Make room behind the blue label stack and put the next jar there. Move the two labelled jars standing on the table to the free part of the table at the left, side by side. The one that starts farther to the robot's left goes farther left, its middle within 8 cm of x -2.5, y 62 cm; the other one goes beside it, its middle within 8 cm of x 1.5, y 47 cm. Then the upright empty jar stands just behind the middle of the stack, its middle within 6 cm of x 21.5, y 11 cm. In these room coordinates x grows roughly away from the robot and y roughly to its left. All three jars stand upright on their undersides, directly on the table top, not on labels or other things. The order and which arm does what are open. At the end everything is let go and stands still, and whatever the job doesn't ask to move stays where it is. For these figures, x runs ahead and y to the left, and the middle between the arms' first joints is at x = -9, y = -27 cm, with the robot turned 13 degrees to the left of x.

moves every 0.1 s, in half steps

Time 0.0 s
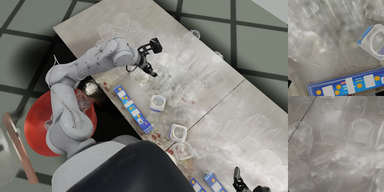C571 R618676225555524580582502443121e523703154 L513669354555580523542497409121e406648324

L469504509504494507500
L439508518506488517500
L406514528511482526500e436400486
L390516532513478529500e431382475
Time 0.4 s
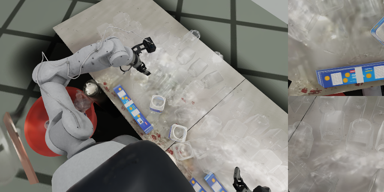C571 R618676225555524580582502443121e523703154 L501671357543585531549507413121e398637321

L377520536516476535500
L358520544517470536500e467550472
L361516545517472536500e477606482
L372518535514474536500e477614487
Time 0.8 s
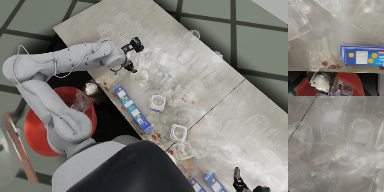C571 R618676225555524580582502443121e523703154 L480675364521588543558524422121e390620316

L373510536516472535500e477588485
L373512534515472533500e475564482
L411508523512480523500e482554487
L447506511506488512500e489542492
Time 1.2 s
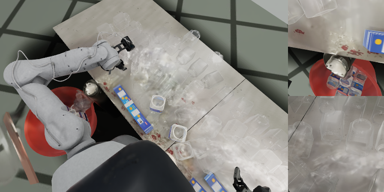C571 R618676225555524580582502443121e523703154 L464677369502586550562539431121e387625314

L478502505503494505500e496528497
hold
L503496501
hold
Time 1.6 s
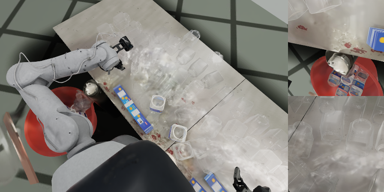C571 R618676225555524580582502443121e523703154 L462677369500586551563540433121e386628313

hold
hold
hold
R471514513489488501500 L526514480496512497500
R442530523479474504500 L553528459490524494500
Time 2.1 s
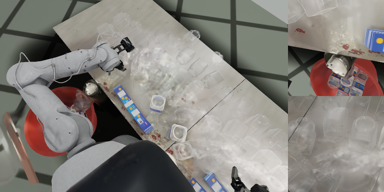C571 R614678226550528582585500448121e523702152 L466678367504587549559537429121e387628314

R423540530472466503500 L580542436485534492500
R420544532470464502500 L591548428485540492500
R415544535471462504500 L595550422485542492500
R415542535471462504500e543466435 L594552420482542491500
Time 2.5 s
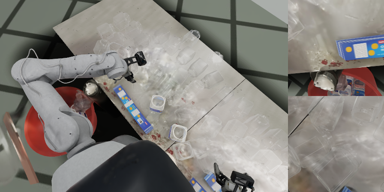C571 R597686233527546584596495472121e528699144 L485687352523591535539525411121e392626318

R416542534470464502500e556456430 L593552423482542491500
R414546531468462503500 L592552426482540491500
R413548531469462505500 L592552426482540491500
R416542534470462502500e578452478 L592552426483540493500
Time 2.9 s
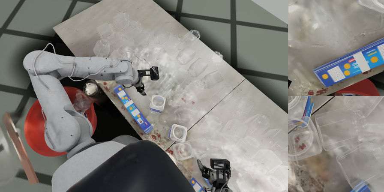C571 R580695239504564576600495499121e539692136 L505697336537592515511511401121e403625325

R416542534470462502500e589444486 L592552426483540493500
R418544529470462502500 L592552426482540491500e580524533
R423540530472466503500 L578546437486534494500e569530525
R431532531477468503500e565476543 L565540446487528493500
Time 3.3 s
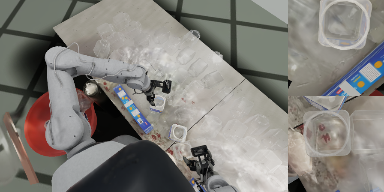C571 R563704244484578560597500525121e553685138 L522706321544590493484501401121e417627331

R461514520487482502500e545476522 L535522473494514496500
R495506503495494498500 L509508495
hold
hold
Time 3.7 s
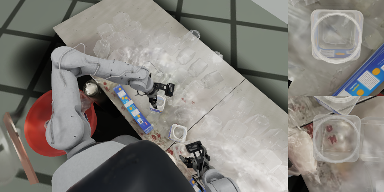C571 R560705246481581556595501530121e558683141 L525707319544589490480499402121e421628332

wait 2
R496524502 L501520502500502500500
R496546505 L502540499500506500500
R488564504e496490479 L502556495498508501500
R488568504e500486478 L502560495498508501500
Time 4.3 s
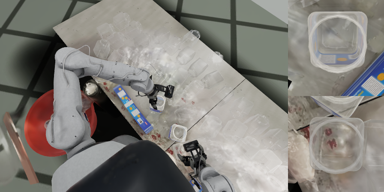C571 R559714247482580557595500530121e557683139 L526715319544589488477499403121e423630332

R494560496 L500550496501506502500
R493546499 L498538496501506502500
R496522502500500500460 L501520497500504500460
R496508500500500500460e504494495 L499508498498500501460
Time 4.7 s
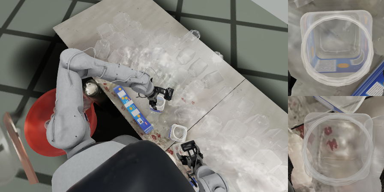C571 R559722247482581556595501530099e556683137 L526721319543589487474499403099e425632333

R496500502501500502460e507492496 L499502498500500500460
R500500500500500500460 L500500500500500500460
R501500502500500500466 L500500500500500500468
R500500500500500500467 L499500498500500500469
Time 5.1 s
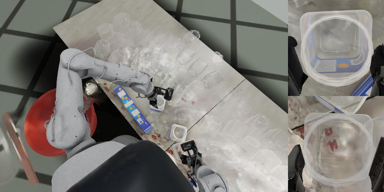C571 R559722247481581556595501531082e557682137 L526721319543589488474499403080e425632333

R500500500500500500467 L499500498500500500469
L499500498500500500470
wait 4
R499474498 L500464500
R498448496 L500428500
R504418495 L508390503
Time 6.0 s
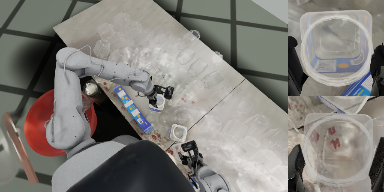C571 R558715246480581555595502531082e559680137 L524713318542590487474498403080e423629332

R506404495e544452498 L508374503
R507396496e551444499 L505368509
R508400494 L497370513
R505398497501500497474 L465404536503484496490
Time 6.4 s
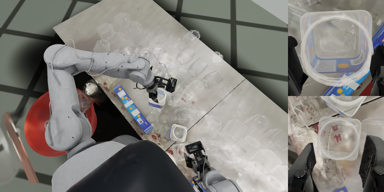C571 R557696245480581555595503531052e567671138 L522689320543590488476498403080e417624331

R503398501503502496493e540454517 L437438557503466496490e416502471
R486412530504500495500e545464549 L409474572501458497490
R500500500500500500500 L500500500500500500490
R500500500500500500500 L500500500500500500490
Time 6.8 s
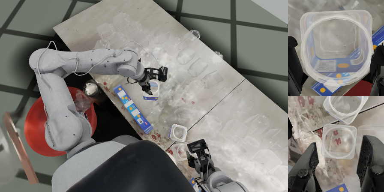C571 R557686246481580556595502530049e572666141 L514685327545589495490499400080e406624327

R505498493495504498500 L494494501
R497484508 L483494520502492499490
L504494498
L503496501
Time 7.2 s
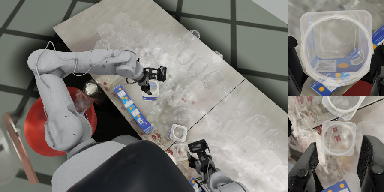C571 R557685246482581556596501529049e572666142 L512684329545589496493499400080e405624326

L503496501
L503496501
L503496501
hold
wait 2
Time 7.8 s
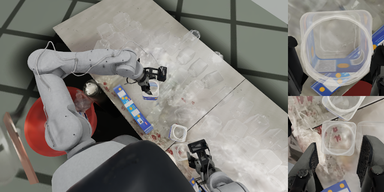C571 R557685246482581556596501529049e572666141 L513684329545589496493500400080e405624326

R500526500500502500540
R500554500500504500540
R498586496498508501540
R495602496498508501540e481492458
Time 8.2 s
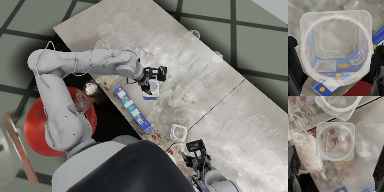C571 R557696247485580558597500525099e569668138 L513684329545589496493500400080e405624326

R492594493499506503528e487490466
R499578489496506502513
R499542494
R498514496
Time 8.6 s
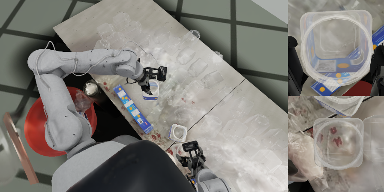C571 R557708246486581557597501522120e567667134 L513684329545589496493500400080e405624326

hold
hold
R501534502
R501566502
R495576494
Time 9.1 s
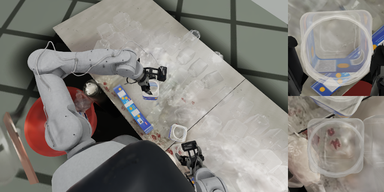C571 R557716247487580558598500522120e565669133 L513684329545589496493500400080e405624326

R495566496
R496538497498500501460
R496514497498500501460
R500500500500500500460
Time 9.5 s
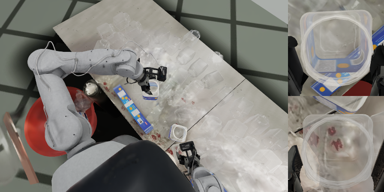C571 R557722246486581557598501522087e564670133 L513684329545589496493500400080e405624326

R500500500500500500460
R500500500500500500464
R500500500500500500465
R500500500500500500465
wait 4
R501464497 L471500522500486500490
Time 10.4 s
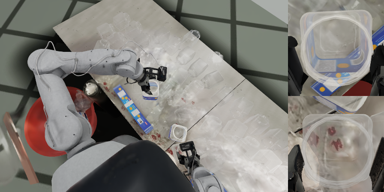C571 R556722246486581557598501522083e564670133 L512684329545589497494500400080e403625325

R500428496 L441500544500474500490
R508392498 L410500565500462500490
R508378498 L398502573499458498490
R509372500 L392502578499454498490
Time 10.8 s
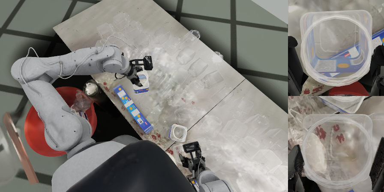C571 R556702244485581556598503522083e568666135 L495684343545589509521500402080e390626316

R508370498 L389502577498454501490
R490386528504498495490 L388502576498454501490
R470402560505496497490 L390502579500454500490
R442442593504490500490e544502630 L388502580500454500490
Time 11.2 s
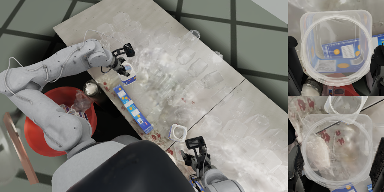C571 R552682252485581557597502523083e574666149 L473684359540589523550499414080e379626305

R432476609504490498490e536492635 L387502578498454501490e471486457
R427496612501490497490 L386502579498452501490e477482464
R425496613500488500490 L387504578500454500490
R425496613500488500490 L387504578500454500490
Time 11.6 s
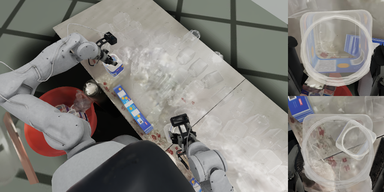C571 R538680274482581556596501530083e577665176 L451683376531589534575499434080e375625299

R427498612500490500490e492466624 L387504578498454501490
R426498610500492500490e487454615 L386504576498454501490
R432498612499492498490 L386504576500452500490
R430498613499490498490 L386504576499452498490
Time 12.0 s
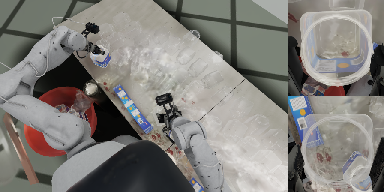C571 R523680296478581555594501535083e573658200 L428683393518589542593499462080e375624298

R427498612499490498490 L388504576497454499490
R427498612502492499490e447450597 L386504576498454501490e518488527
R427498612502492499490e439444592 L389504577500454500490e525488535
R435504610499492498490 L386504576501454502490
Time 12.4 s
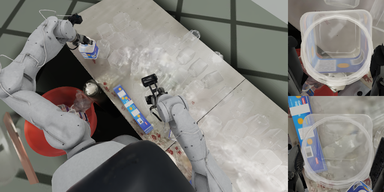C571 R509680319475580554591501541083e561651219 L405684409504589546600498494079e379623304

R432506612499492498490 L386502576498454501490
R446544584 L401522566498458501490
R462578558500498500490 L413544558500462500490
R486608525 L445582533498478501490
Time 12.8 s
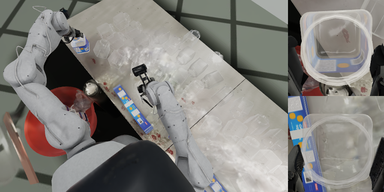C571 R499690334473580553589500545083e546650230 L388689422493589546598497520079e387625314

R496616506 L471606513499492503490
R501618497 L485620497
R503620496 L486620491
R503598496 L486598491496500505490
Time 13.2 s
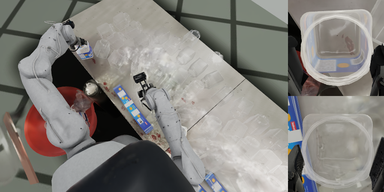C571 R499713335473580553590500544083e543658229 L387711424493589546597496522079e393627319

R500578496 L486580491496500505490
R496548497 L487552496
R497534499 L488536495
R498514501 L489518497
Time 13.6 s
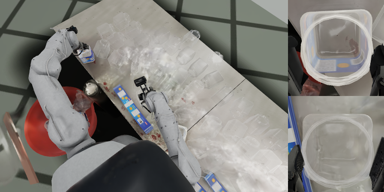C571 R499722335473581553590501544083e541662228 L386720423492589545597497522079e398630322

R497504499 L492508497
L495506494
L496506493
L496506493
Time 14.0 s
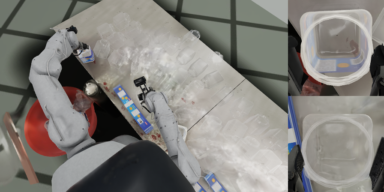C571 R498722335473581553589501545083e541662228 L386720424492589545598497522079e398631323

L495506494
L495506494
L495506494
L496506493
L496506493
L496506493
L495506494
L495506494
R503500501500500500538 L495508494499500503540
R503500501500500500538 L496508493499500503540
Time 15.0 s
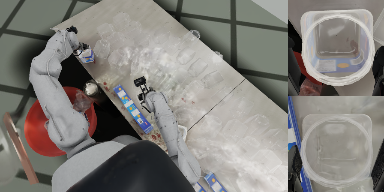C571 R499722335473581553590501544098e541662228 L385721423492589545598498522095e398631323

R500500500500500500532 L497506495498500501535
R498500501500498500512 L496500502500500500515
hold
hold
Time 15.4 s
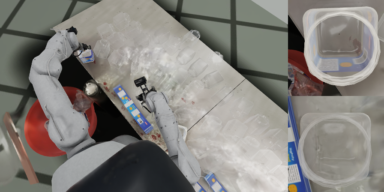C571 R499722335473581552589501545120e541662228 L385721423491589545598499522120e398631323

R496498500
R498498501
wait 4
R500476500 L500462500
R500452500 L500424500
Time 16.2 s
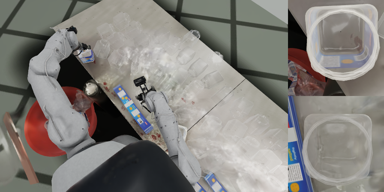C571 R498719335472581552589501545120e542661229 L384718422490589543598501521120e395629321

R503424501 L528396485503506496500
R508410498 L557394466504514494500
R522412477 L594434443503526492500
R537424458502504499500 L609474424502534495500
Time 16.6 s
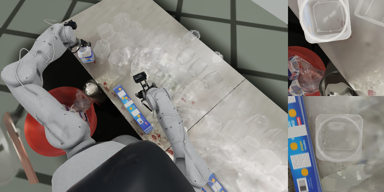C571 R500703331473581552589501545120e548656227 L396702413496589545600499509120e383624309

R554458439 L613498410501538497500
R557480428500504500500 L607498411502536499500
R564494420 L605500408500536500500e475476461
R563496421500504500500 L605500408499536498500e484476468
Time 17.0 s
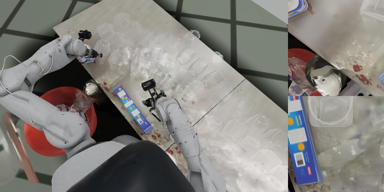C571 R512699317474581553590501543120e562658215 L418702395509589545599498483120e376621300

R563498421e556524422 L603502407498536501500
R560498420500504500500e550522418 L604502408500536500500
R560498420500506500500 L605500408500536500500
R562498419 L603502407500536500500
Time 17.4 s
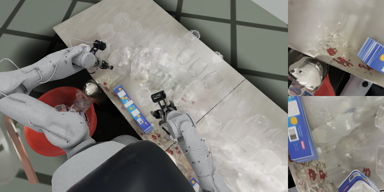C571 R524698301476581554592500540120e572661199 L439703376520589541591499458120e374619297

R562498419500506500500 L604500408500536500500
R562498419 L602500409500536500500
R562498419500504500500 L605500408500536500500
R563498418500506500500 L605502408500536500500
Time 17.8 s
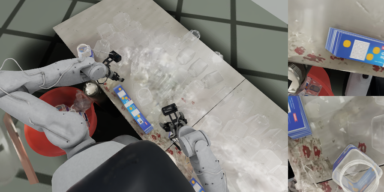C571 R536697285477581555593500538120e579661181 L460703357529589534578499437120e376619300

R562498419500506500500 L605502408500536500500
R560498420 L605502408500536500500
R563498421500506500500 L606502405500538500500e543510557
R564498420500506500500 L604500406500538500500
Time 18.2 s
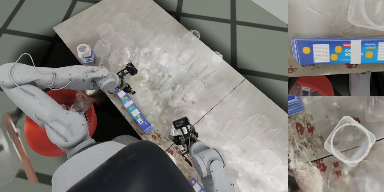C571 R547697269478580555594501535120e580659161 L481704339537589526559499419120e384622310

R563498418500506500500 L603502407500536500500
R563498418500506500500 L605502408499536498500
R562498419497506499500 L605500408499538498500
R563498418497506499500 L604500408502536499500
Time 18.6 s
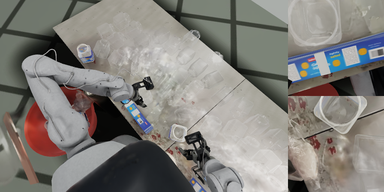C571 R559696253480580556594501533120e578653142 L502705319542589515536498407120e399629323

R564498420499506498500 L606498409502536499500
R563498418499506498500 L607498411499536498500
R562498419500506500500 L606496414501536497500
R563498418500508500500 L606498414502534499500e625548521
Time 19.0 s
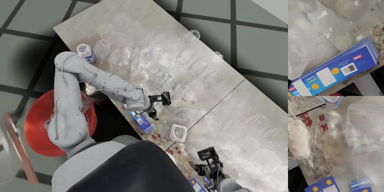C571 R571695238481580557595501531120e571644126 L523705300545589504511499401120e423637331

R565500417497508499500 L605500412502536499500e628548508
R565500417497506499500 L606500409499536498500
R564498420499506498500 L604502413499534498500
R562498419499508498500 L605500415500534500500
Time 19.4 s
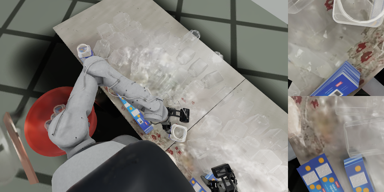C571 R583694222483580557596500528120e563636116 L544706281545589491485498401120e448644331

R550502431497506499500 L589500427500528500500
R541502445 L575498441502522499500
R524502472 L542500472502512499500
R510502488 L515498494
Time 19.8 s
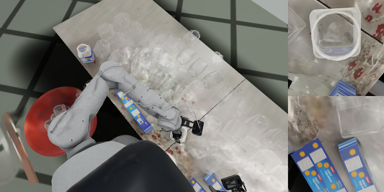C571 R590694213484581557597500526120e559632112 L555706270543589485472498404120e463645326

L504498507
L503498505
L503498505
L503498505
L502498504
hold
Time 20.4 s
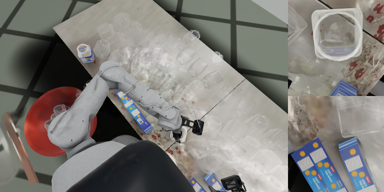C571 R589695213484581557597501526120e559632112 L555706271543589486472498404120e463645326

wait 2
L502522499
L503546496
L500566491
L499572489
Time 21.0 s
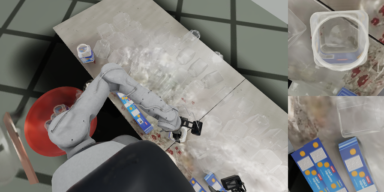C571 R589695213484581557597501526120e559632112 L557714271544589487472499404120e464648325

L500560491
L497546490
L499522494498500501460
L497510495499500503460
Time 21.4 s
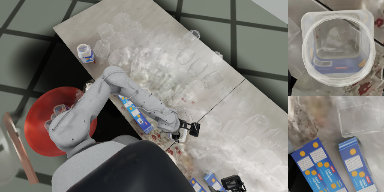C571 R589695213484581557597501526120e559632112 L557722270544589486472499404099e464652324

L498502496500500500460
L497500495500500500460
L498500496500500500467
L498502496498500501468
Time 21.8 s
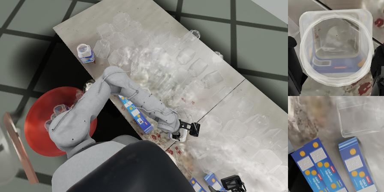C571 R589695213484581557597501526120e559632112 L557722270544589487472499404081e464652324

L498500496498500501469
hold
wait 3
L499464498
L500426500
